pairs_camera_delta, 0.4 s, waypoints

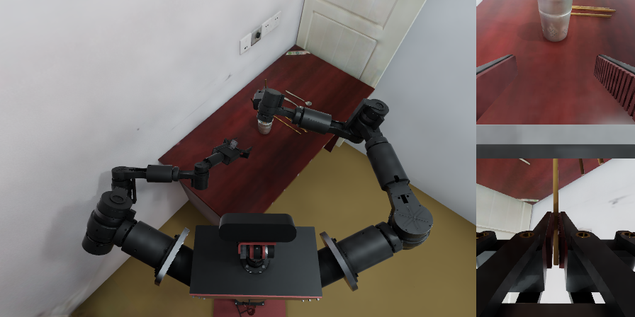R 129 -322 1254, 10 -49 87, -99 2 12, 5. L 30 -75 1386, 50 -30 81, 81 51 -31, 84. Camera 1293, -2 -48 -88

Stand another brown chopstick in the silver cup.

R: position x=-6 y=+25 z=+54 rotation rx=-2.0 ry=+2.6 rz=-1.3 grip=-5 | L: position x=+0 y=+0 z=+0 grip=+2
